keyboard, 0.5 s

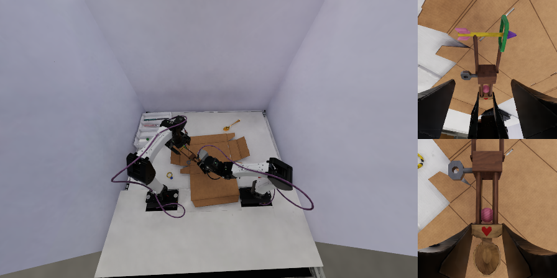R -35 848 343, -64 55 53, 62 -3 78, 40. L -161 781 426, -3 99 12, 60 -8 80, 82. Camera 957, 1 84 54, 100 -1 0

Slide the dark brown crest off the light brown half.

R> a2 s1 x40
